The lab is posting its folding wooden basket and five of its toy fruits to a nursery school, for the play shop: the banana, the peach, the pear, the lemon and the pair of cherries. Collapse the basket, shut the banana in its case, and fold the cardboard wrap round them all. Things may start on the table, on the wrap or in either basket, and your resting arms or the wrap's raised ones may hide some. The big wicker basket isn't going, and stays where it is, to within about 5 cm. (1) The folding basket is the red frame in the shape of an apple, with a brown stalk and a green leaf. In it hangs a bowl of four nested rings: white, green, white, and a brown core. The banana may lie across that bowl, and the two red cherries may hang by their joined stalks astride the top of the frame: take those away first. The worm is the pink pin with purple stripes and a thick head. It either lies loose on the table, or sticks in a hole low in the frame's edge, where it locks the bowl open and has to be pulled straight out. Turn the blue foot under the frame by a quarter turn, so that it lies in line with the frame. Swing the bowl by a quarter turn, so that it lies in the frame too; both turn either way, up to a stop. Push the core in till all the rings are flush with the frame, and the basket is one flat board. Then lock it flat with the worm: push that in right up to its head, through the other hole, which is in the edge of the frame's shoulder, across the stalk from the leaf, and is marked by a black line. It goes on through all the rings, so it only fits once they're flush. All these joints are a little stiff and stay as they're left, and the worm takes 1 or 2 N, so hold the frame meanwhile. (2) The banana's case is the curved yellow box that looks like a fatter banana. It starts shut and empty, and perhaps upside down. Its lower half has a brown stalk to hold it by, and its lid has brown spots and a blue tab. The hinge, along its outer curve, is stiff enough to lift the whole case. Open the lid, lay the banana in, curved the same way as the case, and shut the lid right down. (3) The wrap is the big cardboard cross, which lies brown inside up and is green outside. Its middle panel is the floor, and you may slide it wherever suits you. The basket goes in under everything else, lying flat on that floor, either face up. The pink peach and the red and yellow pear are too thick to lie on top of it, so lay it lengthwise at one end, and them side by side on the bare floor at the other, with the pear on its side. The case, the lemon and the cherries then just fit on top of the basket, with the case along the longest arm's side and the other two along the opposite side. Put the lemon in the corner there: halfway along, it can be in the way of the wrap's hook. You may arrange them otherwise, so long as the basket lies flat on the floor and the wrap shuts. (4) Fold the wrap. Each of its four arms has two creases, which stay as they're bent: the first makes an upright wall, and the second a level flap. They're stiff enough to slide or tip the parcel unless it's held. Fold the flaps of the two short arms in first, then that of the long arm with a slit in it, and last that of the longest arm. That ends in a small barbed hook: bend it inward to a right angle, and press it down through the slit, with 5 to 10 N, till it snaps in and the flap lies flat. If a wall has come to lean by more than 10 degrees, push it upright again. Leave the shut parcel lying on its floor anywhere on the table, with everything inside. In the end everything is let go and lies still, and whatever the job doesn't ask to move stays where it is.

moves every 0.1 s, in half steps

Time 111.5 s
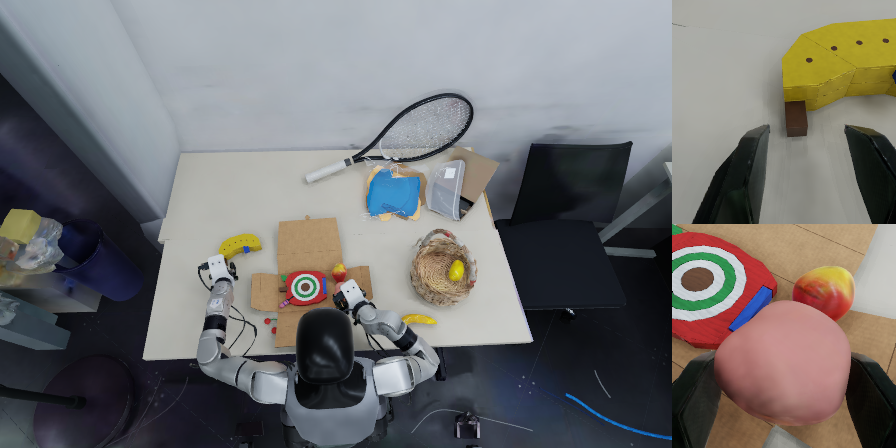C559 R506779355455556570584499555058e561763301 L410783382476553581596501528041e425745300

R478502499502500498490 L494498502506492498500
R480500499 L494498502506492498500
R480500499 L492498500506492498500
R480502497 L492498500506492498500
R480500499 L492496500504492498500
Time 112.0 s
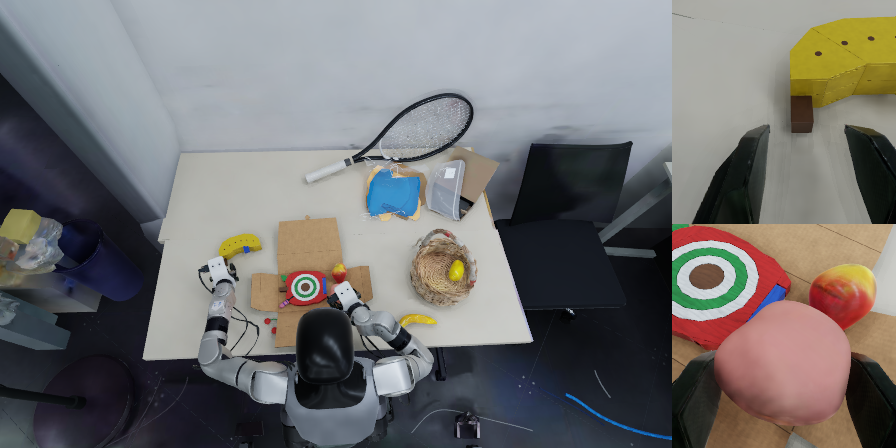C559 R502781355457557569584497555058e558764302 L409785381472552581595500533041e426747300

R486496499 L496494502504496498500
R490492501 L498494504e504510498
R494490502 L498494504e504510498
R492488502 L494492502
R492488502 L492490502
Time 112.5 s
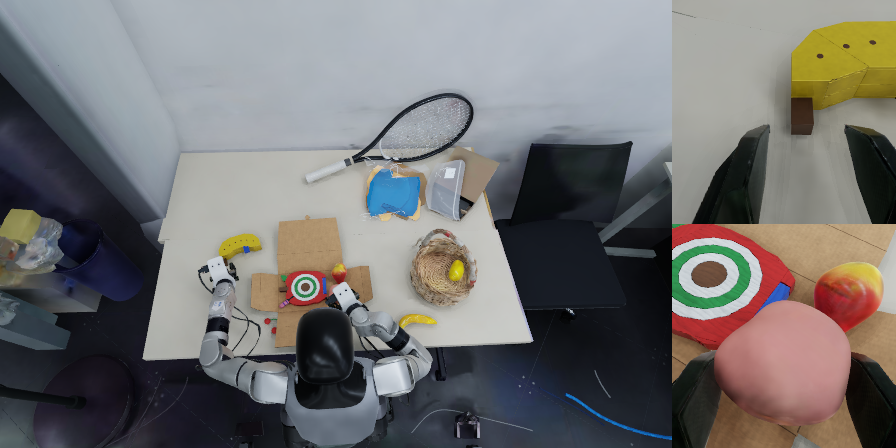C559 R502781355457558570584497555058e557765302 L409785381472551581594498534041e426748300

R494490502 L496494502
R494492502 L498496502
R494492500
R496496500
hold
